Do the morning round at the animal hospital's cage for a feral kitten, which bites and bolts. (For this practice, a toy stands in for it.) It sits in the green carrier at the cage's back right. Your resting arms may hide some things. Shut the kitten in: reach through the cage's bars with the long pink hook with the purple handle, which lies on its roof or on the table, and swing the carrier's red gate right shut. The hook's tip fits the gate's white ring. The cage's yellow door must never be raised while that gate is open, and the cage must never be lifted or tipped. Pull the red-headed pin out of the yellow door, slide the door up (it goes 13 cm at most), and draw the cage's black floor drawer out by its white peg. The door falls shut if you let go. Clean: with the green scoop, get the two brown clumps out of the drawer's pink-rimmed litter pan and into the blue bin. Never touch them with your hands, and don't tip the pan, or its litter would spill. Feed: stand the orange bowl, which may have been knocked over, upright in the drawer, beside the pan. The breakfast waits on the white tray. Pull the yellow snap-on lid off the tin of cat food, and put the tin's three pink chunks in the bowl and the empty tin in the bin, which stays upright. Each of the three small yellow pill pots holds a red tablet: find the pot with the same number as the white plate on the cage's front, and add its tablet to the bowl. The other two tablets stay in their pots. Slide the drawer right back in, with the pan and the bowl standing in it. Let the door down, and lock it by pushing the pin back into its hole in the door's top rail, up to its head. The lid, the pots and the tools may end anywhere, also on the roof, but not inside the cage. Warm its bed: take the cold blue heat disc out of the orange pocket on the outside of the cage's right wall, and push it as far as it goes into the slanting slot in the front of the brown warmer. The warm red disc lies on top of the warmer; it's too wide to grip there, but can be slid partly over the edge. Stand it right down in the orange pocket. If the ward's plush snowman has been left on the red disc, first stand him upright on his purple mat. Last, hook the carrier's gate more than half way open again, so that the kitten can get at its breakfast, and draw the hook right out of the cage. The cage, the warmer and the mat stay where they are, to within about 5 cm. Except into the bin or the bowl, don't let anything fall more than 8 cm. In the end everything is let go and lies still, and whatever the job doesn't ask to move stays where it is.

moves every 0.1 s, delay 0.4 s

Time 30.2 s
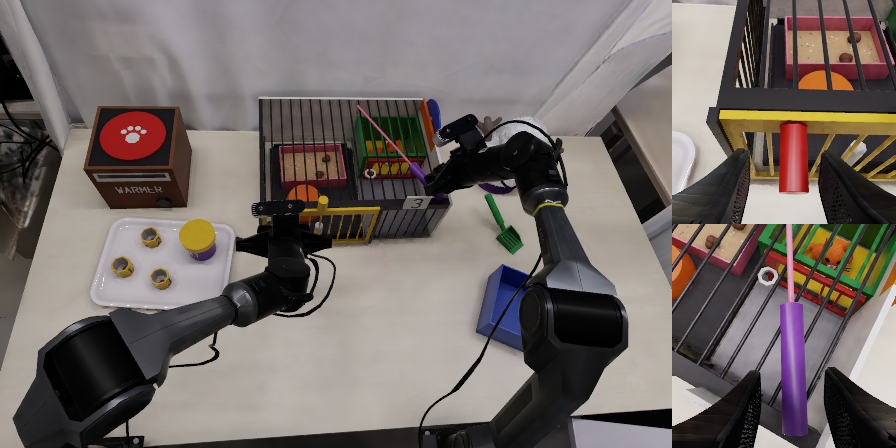C560 R566671372472586543582499557036 L492685347492565576600501509039

R502498498 L504500503
L504500502501500499461
L504500502501500499461
L504500501500500499476
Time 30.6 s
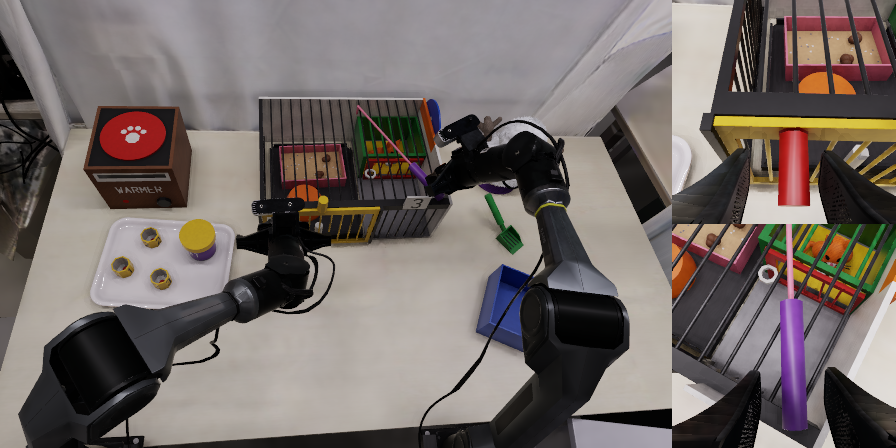C560 R566671372472586543582499557036 L492686349493565576600501509039

L500501501500499500485
L500500500500499500485
L500500500500500500485
L502500494
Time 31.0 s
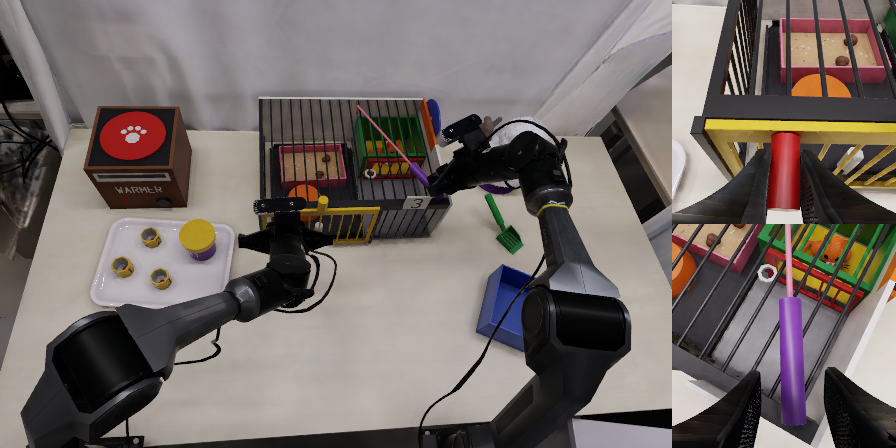C560 R567670371472586543582499557036 L493686349494564576600500508016

L503500488
L502500483
L502501479
L502501477
L502500477
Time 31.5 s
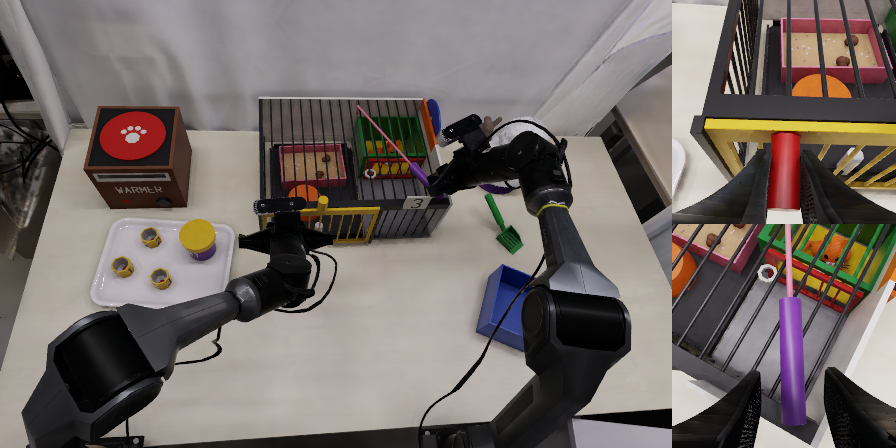C560 R567670371472586543582499557036 L493686349493564576600499509016

L501500481
L501500483
L499498485
L499497486
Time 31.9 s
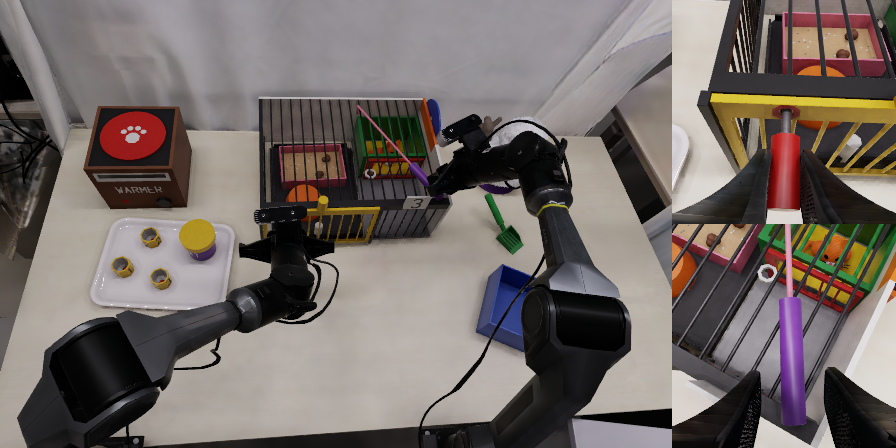C560 R567670371472586543582499557036 L494686345493564577599499510016

L499497487
L499497487
L498497487
L498497490
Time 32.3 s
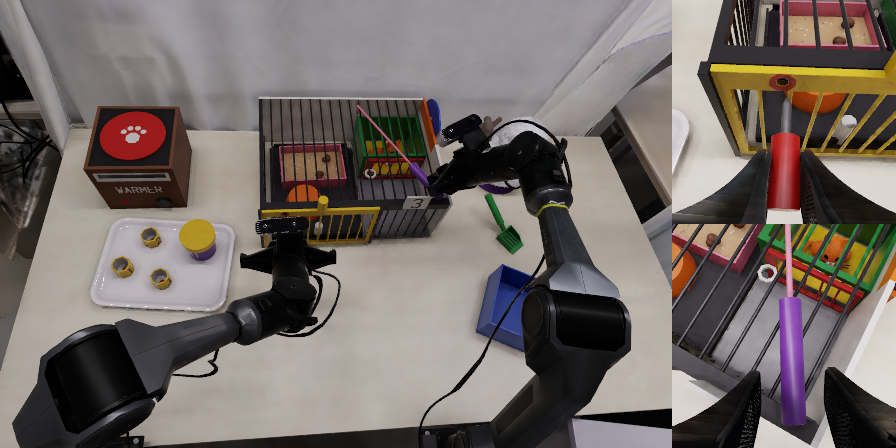C560 R567670371472586543582499557036 L495687340493565576600499509016

L497497494
L497497496
L497496497
L498497497
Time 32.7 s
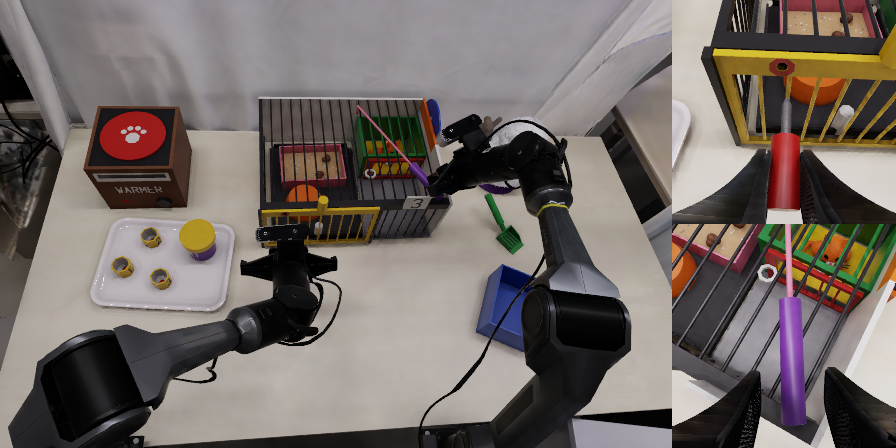C560 R567670371472586543582499557036 L495687337493565576600499509016

L498497496
L498497497
L499498498
hold
hold
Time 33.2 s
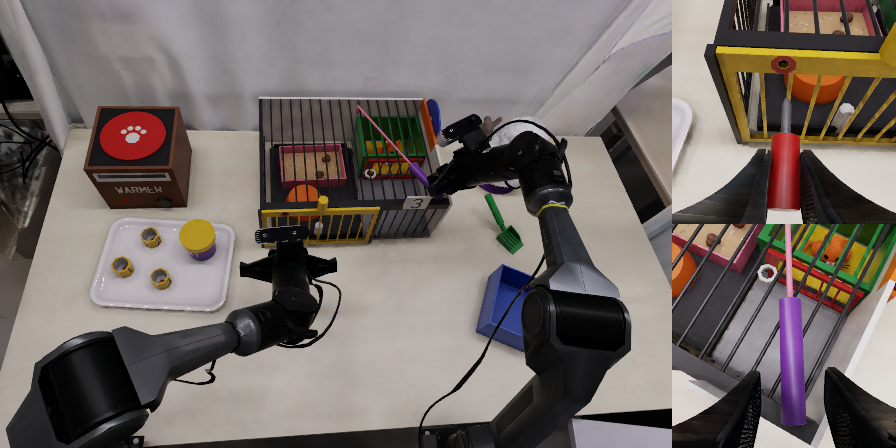C560 R567670371472586543582499557036 L495687337493565576600499509015

hold
L495503498497500500490
L490505496493501500490
L486510490487504498490
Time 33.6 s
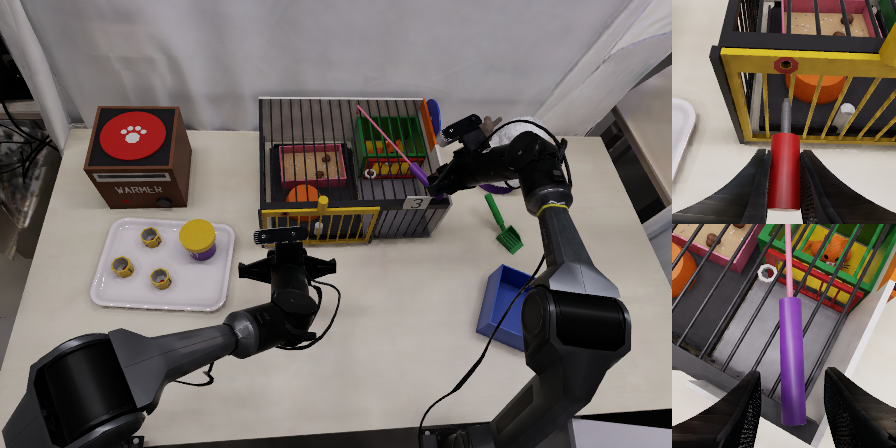C560 R567670371472586543582499557036 L495686336493564576600499509015

L484514485481507496490
L487517481479510493490
L492517478479513491490
L499516476483515487490
L504514476486516484490
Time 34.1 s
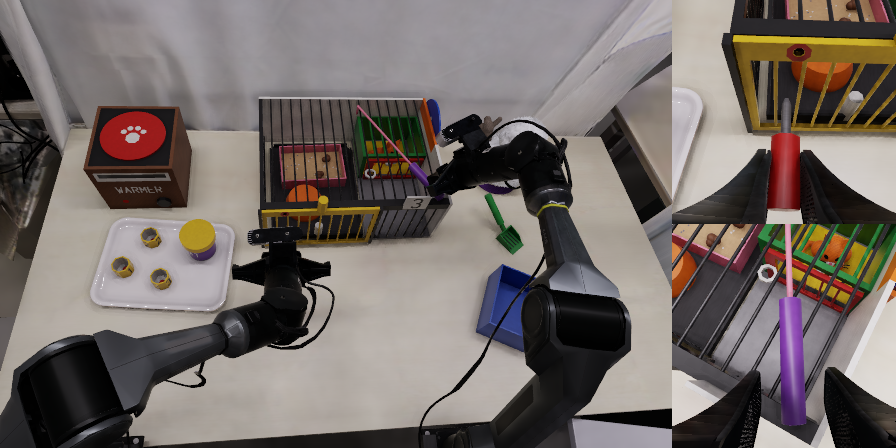C560 R567670371472586543582499557036 L492688333495570571600500507015

L508514476491515480490
L509514477495513477490
L506518475502509478490
L508515477503507480490
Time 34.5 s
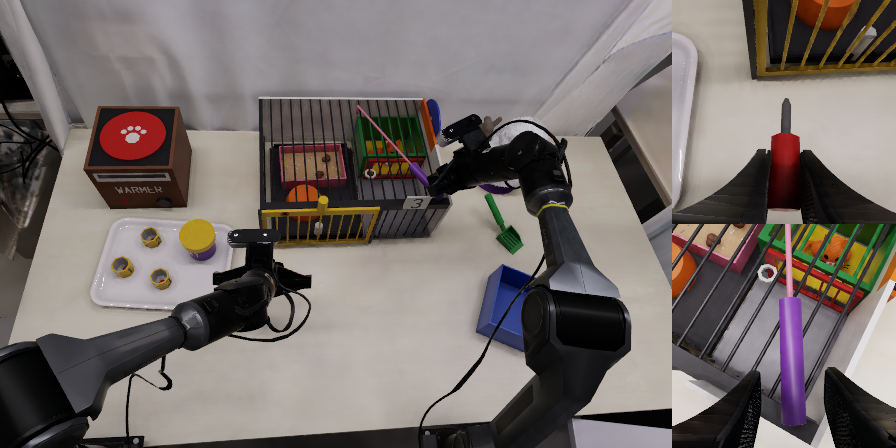C560 R567670371472586543582499557036 L487693326510584554600491496015

L503512485507501485490
L502508490508500488490
L491510490514497494490
L481515486518494500490
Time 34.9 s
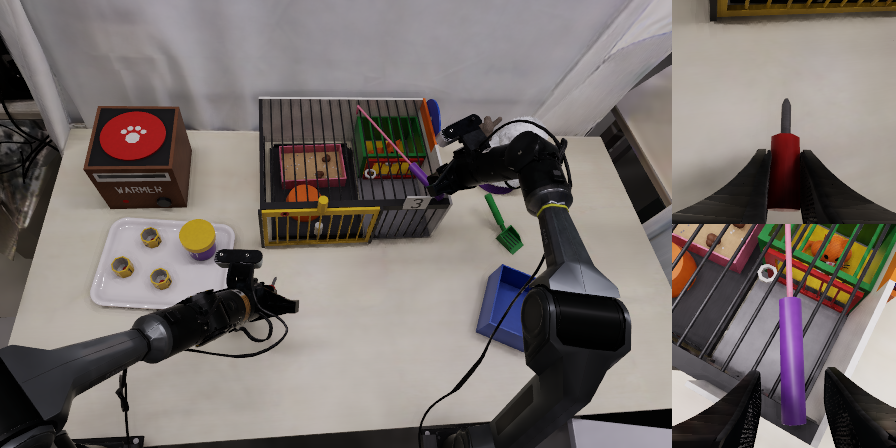C560 R567670371472586543582499557036 L488700316534583545594471483015

L478515487518493503490
L474512488518493509490
L472508488518493513490
L469504487518494518490
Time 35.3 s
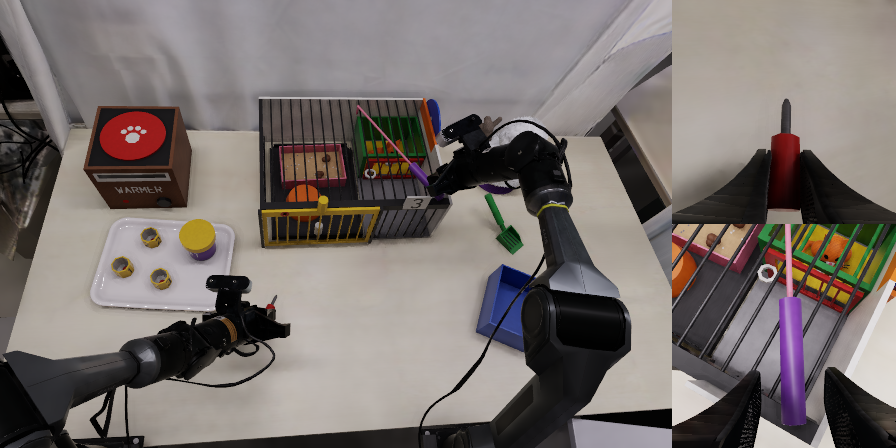C560 R567670371472586543582499557036 L488704310544576547590461479015

L468501488516494520490
L475499494512495515490
L481506498509495511490
L487511500506496508490
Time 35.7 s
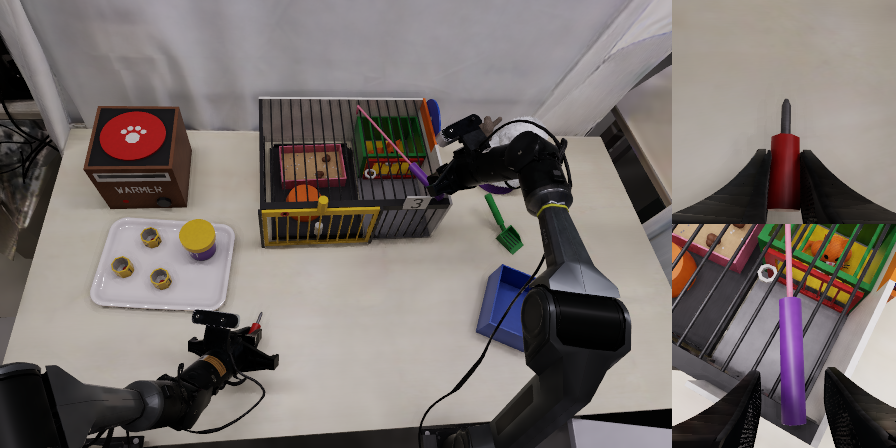C560 R567670371472586543582499557036 L482709302536570561593472477015

L490513500505497506490
L491511501505497504490
L491509502504497503490
L493505504504497502490
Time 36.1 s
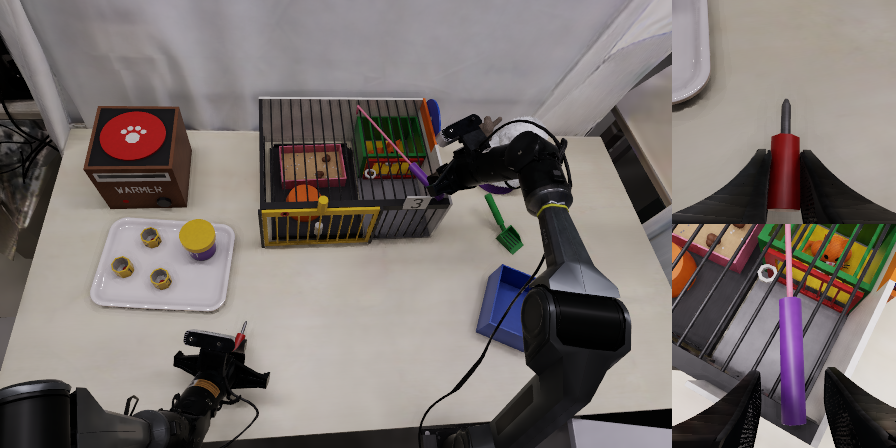C560 R567670371472586543582499557036 L475710297522567571597492478015

L495505504504498501490
L495505505503498501490
L496506505503499501490
L497506505503499501490
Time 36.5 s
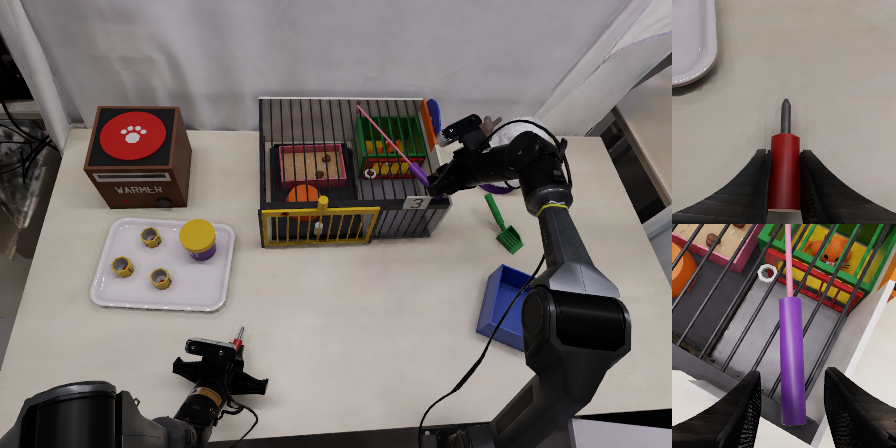C560 R567670371472586543582499557036 L473715295518567572598497479015

L497504505503499501490
L497501505503499500490
L497499505503499500524
L497498506503499500524
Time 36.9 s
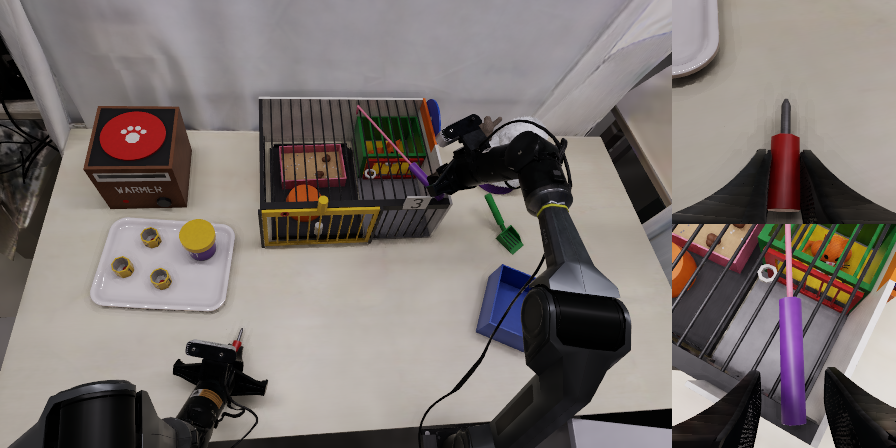C560 R567670371472586543582499557036 L473717295517567572598497479015

L497498506503498501518
L496498505503498501500
L497498504503499501500
L497499503
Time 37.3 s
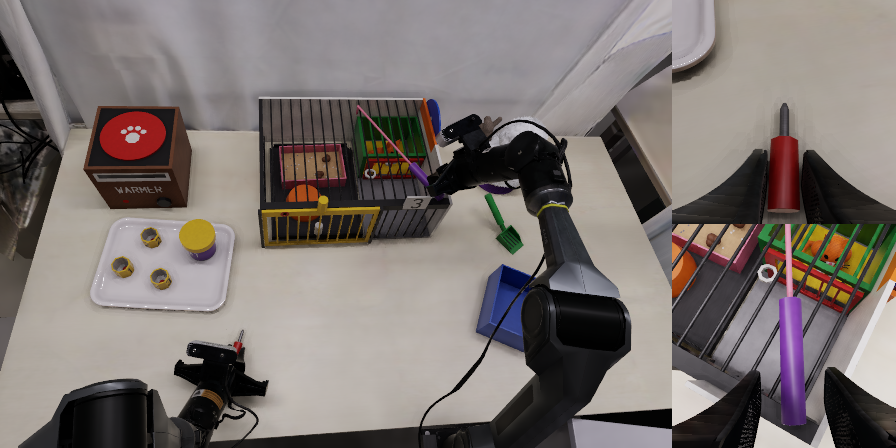C560 R567670371472586543582499557036 L473718295518567572598497479019

L498500502
hold
hold
hold
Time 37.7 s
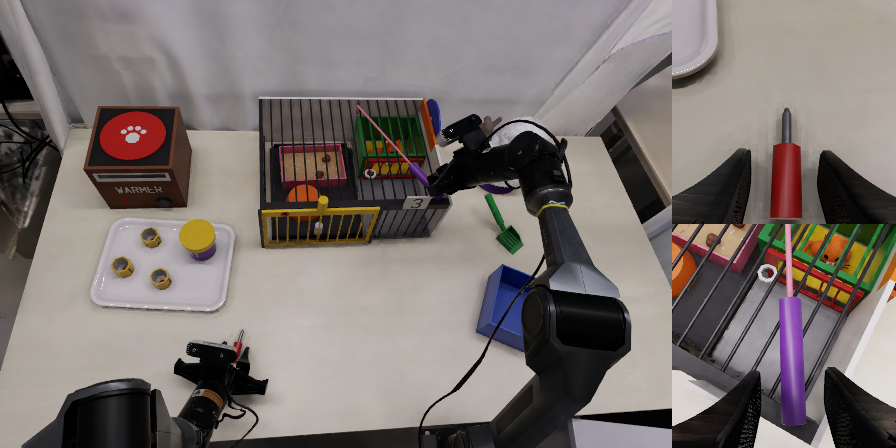C560 R567670371472586543582499557036 L473718296517565574598498479037

hold
hold
R494498496501501501500 L498490489
R489497492502501501500 L495480477
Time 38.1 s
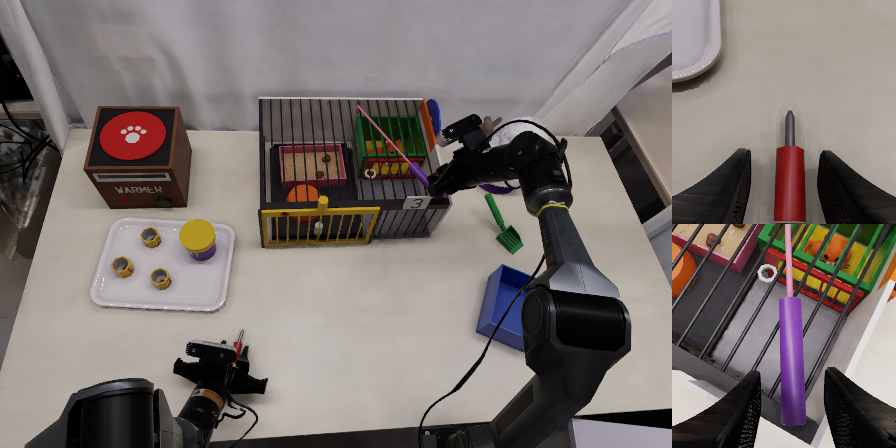C560 R567670371472586543582499557036 L473718296517565574598498480037

R486495491503502501500 L493477472
R478493487506503501500 L499479493500500497500
R469492482508504501500 L507481514501500493500
R465493478510505501500 L515480529503501490500
R474494485508503501500 L514486521502502492500
R476499486509504501500 L519484522503504492500
